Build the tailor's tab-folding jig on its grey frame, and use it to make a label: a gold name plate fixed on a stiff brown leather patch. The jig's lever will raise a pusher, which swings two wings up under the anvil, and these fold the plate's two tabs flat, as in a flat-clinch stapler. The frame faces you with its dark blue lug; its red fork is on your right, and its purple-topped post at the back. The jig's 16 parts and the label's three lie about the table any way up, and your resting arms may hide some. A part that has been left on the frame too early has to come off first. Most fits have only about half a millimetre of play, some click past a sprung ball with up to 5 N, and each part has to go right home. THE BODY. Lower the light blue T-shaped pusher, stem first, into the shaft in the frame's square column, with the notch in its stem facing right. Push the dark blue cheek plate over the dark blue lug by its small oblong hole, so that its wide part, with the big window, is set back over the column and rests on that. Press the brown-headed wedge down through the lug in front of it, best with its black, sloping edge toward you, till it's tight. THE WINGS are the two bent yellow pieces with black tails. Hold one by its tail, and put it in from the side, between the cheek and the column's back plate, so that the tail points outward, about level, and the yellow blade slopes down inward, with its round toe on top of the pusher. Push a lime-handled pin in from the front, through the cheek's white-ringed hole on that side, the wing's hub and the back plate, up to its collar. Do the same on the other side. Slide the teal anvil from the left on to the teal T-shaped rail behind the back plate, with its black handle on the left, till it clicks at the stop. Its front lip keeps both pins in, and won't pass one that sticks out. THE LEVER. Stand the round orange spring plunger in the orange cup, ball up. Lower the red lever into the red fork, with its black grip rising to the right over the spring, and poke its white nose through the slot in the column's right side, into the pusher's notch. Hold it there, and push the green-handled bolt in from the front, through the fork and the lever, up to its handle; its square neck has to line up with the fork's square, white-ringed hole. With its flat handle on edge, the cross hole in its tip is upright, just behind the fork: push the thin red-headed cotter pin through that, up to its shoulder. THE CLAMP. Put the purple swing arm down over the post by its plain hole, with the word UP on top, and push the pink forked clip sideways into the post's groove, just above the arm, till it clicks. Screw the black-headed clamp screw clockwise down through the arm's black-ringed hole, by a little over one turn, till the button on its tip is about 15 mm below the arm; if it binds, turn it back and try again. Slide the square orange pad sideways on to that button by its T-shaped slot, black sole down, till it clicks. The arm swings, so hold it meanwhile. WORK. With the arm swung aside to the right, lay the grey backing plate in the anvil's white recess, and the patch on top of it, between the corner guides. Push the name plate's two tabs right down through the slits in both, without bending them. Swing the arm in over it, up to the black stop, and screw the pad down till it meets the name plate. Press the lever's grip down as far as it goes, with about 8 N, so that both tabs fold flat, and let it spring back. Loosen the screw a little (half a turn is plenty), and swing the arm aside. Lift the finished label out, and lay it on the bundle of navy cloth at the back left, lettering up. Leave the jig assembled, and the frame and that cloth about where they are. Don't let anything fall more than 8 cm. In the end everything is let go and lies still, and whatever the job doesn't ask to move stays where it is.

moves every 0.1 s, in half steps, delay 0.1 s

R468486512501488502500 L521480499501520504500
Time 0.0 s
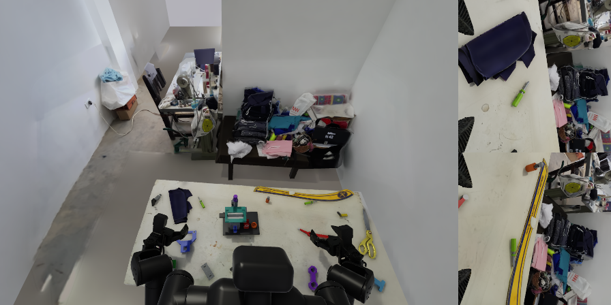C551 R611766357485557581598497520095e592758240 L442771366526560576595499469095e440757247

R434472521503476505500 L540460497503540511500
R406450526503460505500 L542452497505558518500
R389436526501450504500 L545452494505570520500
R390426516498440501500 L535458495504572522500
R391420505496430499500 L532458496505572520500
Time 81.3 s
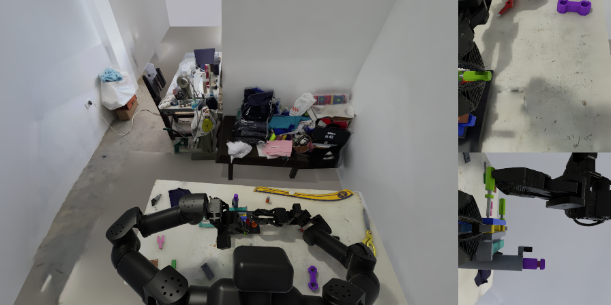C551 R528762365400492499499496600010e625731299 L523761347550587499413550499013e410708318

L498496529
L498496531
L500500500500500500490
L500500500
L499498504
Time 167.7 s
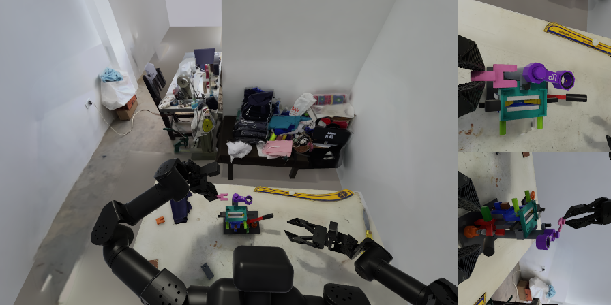C551 R566752350413528541543500590044e652688258 L489738380548588501503500400013e407694318

L514506502
L504504501
hold
hold
L506502502
L510504501501500498490
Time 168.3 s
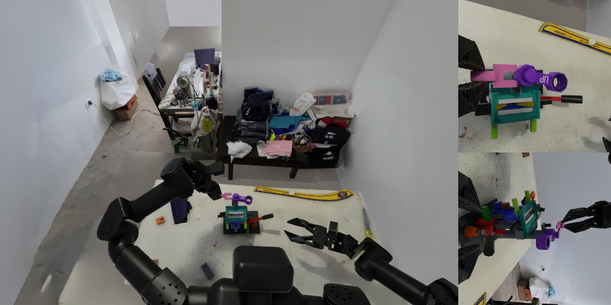C551 R566752350413528541543500590044e652688258 L493739380548588501502500400013e410695322

L512504501
L511506499499500496490
L506504500
hold
hold
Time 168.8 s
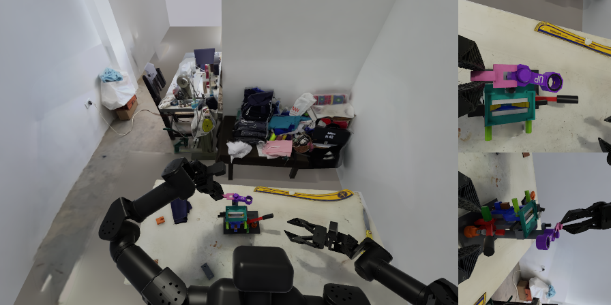C551 R566752350413528541543500590044e652688258 L495740381550587501502500400014e411696322

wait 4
L506500500
L510500501
L515500500
L513500499
L513498499
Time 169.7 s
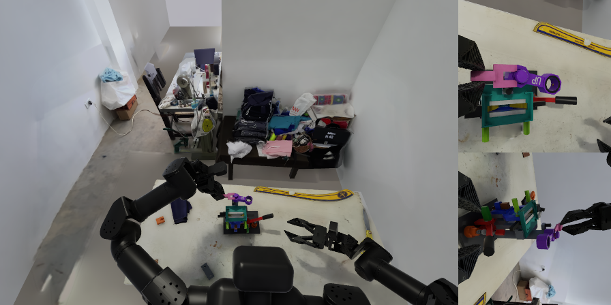C551 R566752350413528541543500590044e652688258 L497740381550586501502500400014e412696323

L515500500
L516500500
L515500498
L515500500
L515500500
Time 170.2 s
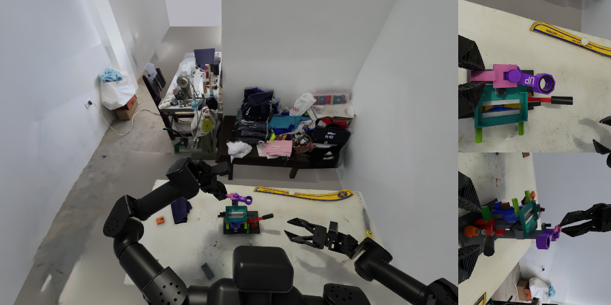C551 R566752350413528541543500590044e652688258 L499740381550586501502499400014e413696325

L516500500
L515500500
L508500500
L508500500
L500500500
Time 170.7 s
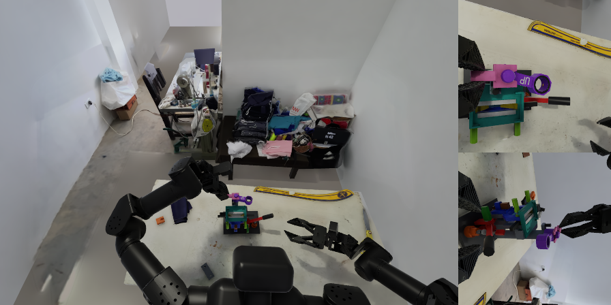C551 R566752350413528541543500590044e652688258 L501740381550587501503499400013e415697326

hold
hold
hold
hold
L502500501500498500514
L502500501500498500511
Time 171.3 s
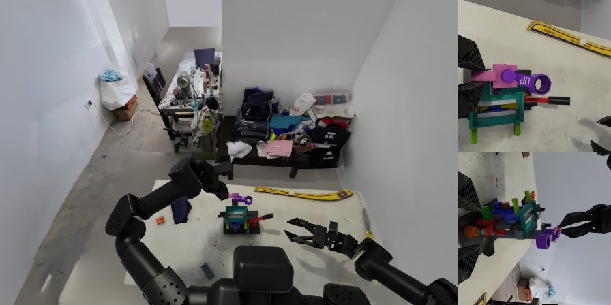C551 R566752350413528541543500590044e652688258 L501740381550586501503499400014e415696326

L500500500500500500508
L501498498
L490486497
L482472499
L456460501492496500500
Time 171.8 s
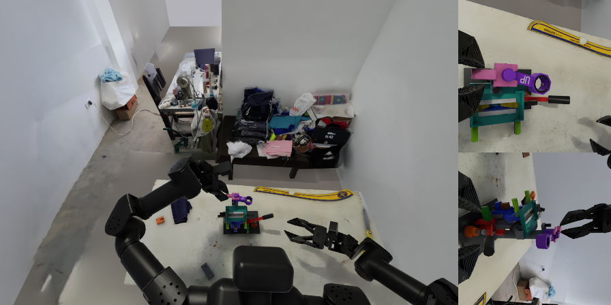C551 R566752350413528541543500590044e652688258 L500738380550586500503499400022e414696325

L437456502482492499500
L404490511477482494500
L385526512475478487500
L375552509484472481500
L379558510498468477500
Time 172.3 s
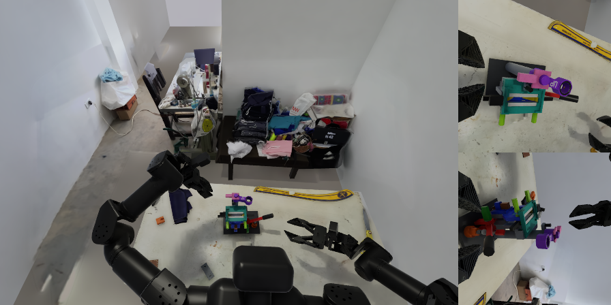C551 R566752350413528541543500590044e652688258 L480736381557582492513482402022e406693316

L379562509506462477500
L379568509510456478500e441500376
L379570504512454480500e452474379
L378576500512452485500
L374580497511450489500
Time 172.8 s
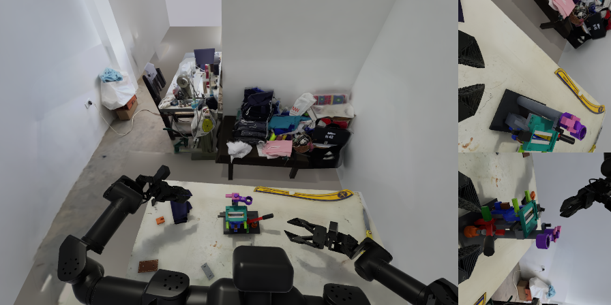C551 R566752350413528541543500590044e652688258 L452750385571566524543487411022e391693288

L375582493511450491500
L376582491510450494500
L375582489507452496500e500472477
L378576490507456498500e500486492
L376582485505460504500
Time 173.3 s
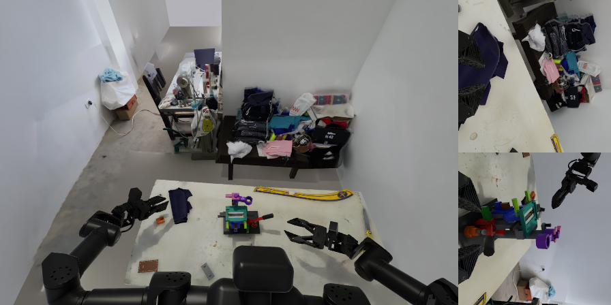C551 R566752350413528541543500590044e652688258 L421766387557554562577493436022e388684274

L389568488505466505500
L400560493503472505500
L428544499503480505500
L445534497502484507500
L471516498501490502500
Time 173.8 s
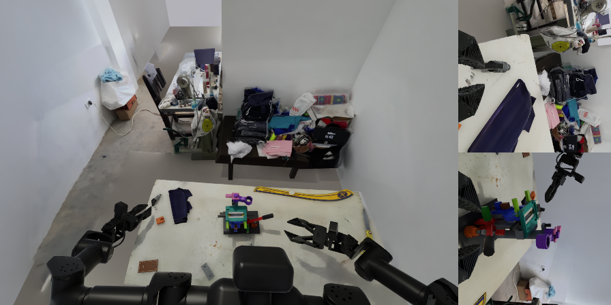C551 R566752350413528541543500590044e652688258 L397780386536552577591499458022e388687275

L488508497
hold
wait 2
L503516519498502501500
L510528540497506503500
L519524551
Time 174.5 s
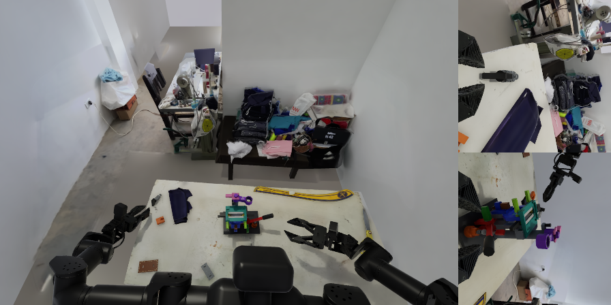C551 R566752350413528541543500590044e652688258 L395784387534554577591500459022e389690277

L516518548
L512512532
L507504521
L501498511500500500477
L500496506500500500477
